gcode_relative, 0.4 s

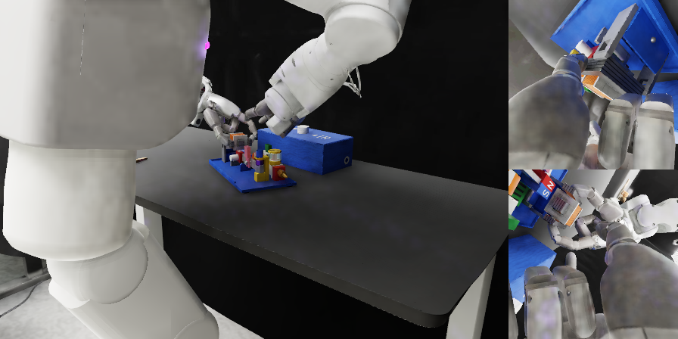R 416 6 138, -12 83 -55, -97 3 24, 46, tips -46 -72 198, -43 -127 198, -19 -80 97, 0 -82 92, 20 -87 81. L 422 79 71, -26 -52 -82, 89 -45 0, 59, tips -50 68 199, -49 137 200, -17 78 100, 1 80 93, 21 82 84. Camera -416 -699 347, 73 62 -30, 65 -76 0

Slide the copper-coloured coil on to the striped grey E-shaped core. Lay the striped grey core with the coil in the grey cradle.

T1 G91 G1 X0.0 Y0.0 Z0.0 A0.0 B0.0 C0.0 S48.0
T2 G91 G1 X0.0 Y0.4 Z-8.6 A0.0 B0.0 C0.0 S15.5
